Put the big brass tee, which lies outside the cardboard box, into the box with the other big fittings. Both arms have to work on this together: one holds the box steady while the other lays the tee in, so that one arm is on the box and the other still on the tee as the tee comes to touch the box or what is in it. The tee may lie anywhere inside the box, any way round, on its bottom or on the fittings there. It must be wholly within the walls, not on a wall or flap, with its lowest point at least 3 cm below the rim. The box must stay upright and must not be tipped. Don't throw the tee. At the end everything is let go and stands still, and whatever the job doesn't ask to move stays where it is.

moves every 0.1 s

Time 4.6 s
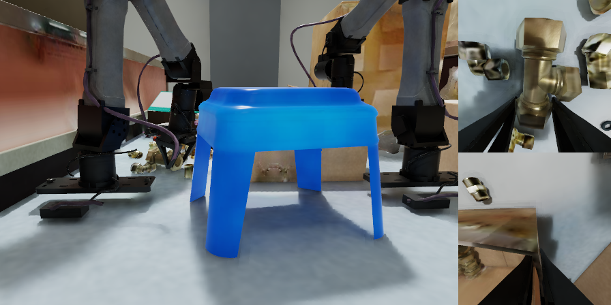C512 R576533464501600496600500509007 L463552448482598509545500589048

hold
L501491501
L501483501
L501465501
L501448502
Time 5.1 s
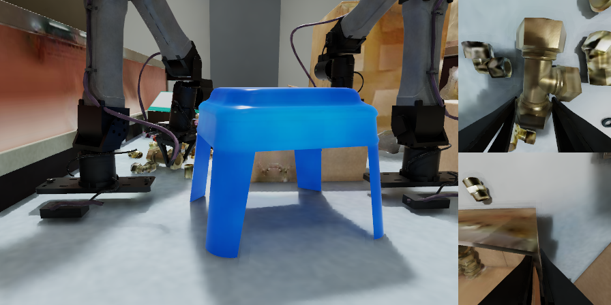C512 R576533464501600496600500509007 L464549448483598507546502589048

L500428503
L497417501
L494420495
R500500502 L491428490498499503490
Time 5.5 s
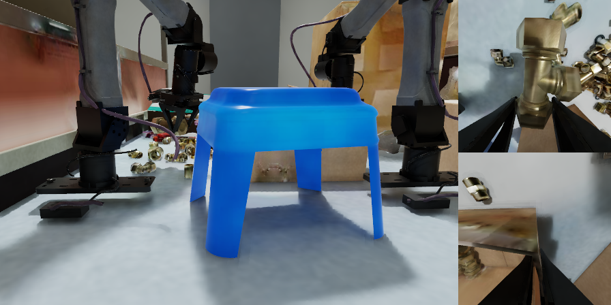C512 R576533464501600496600500509007 L467527452486598512546496589048

R500500502 L489445486497499504490
R500500502 L488456486497499504490
L489470487498499503490
L491478491
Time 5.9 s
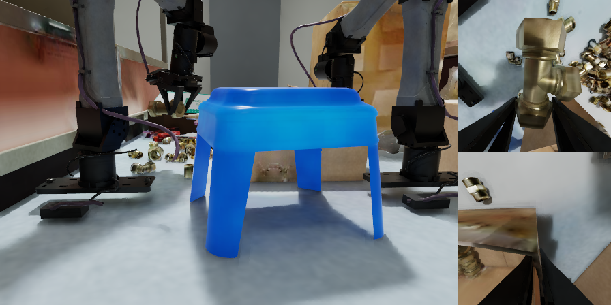C512 R576533464501600496600500509007 L465518450484598508546500589048

L493483494
L495484497
L495484499504499501490
L496484499504499500490
